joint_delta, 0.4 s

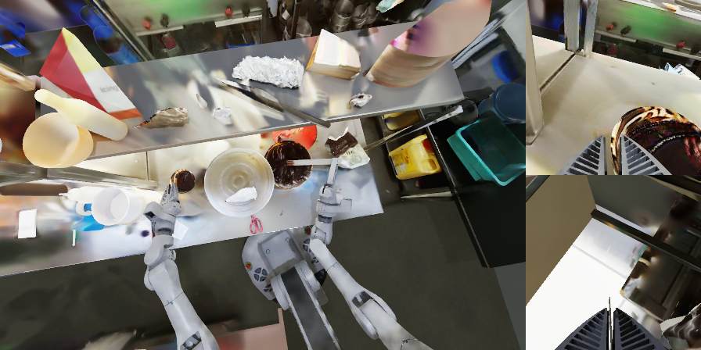R joints -65 4 -4 -71 83 57 38, 471 -427 176, 77 -57 29, -10 -55 -83, 4. L joints 28 17 3 -65 -18 33 -15, 762 272 63, 80 -21 -56, -13 -98 17, 14. Camera 483 -86 920, 12 -6 -99, -50 -87 -1

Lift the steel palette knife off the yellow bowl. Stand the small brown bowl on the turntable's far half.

R500498499501504501501496 L500500500500500500500486
